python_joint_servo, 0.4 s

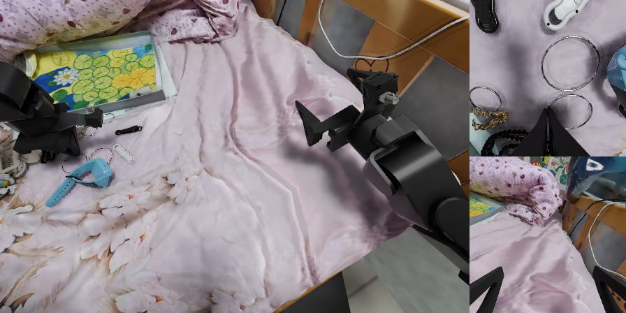R joints -6 39 36 -131 -9 -18 29, 492 -131 140, 91 42 -5, 41 -85 33, 99. L joints 86 -70 -111 98 62 -44 -58, 445 375 11, -4 1 -100, -98 -20 4, 2. Torso joints 220. Base. Camera 218 27 401, 48 0 -87, 0 -100 0
right.servo_j([-0.108, 0.679, 0.621, -2.285, -0.161, -0.308, 0.512])
right.gripper.move(0.099)
left.servo_j([1.501, -1.216, -1.941, 1.716, 1.085, -0.767, -1.016])
left.gripper.move(0.002)
torso.move(0.220)
base.move(0.000, 0.000, 0.000)

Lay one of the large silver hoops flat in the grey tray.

left.servo_j([1.514, -1.217, -1.941, 1.716, 1.129, -0.772, -1.061])
left.gripper.move(0.000)
base.move(0.000, 0.000, -0.001)
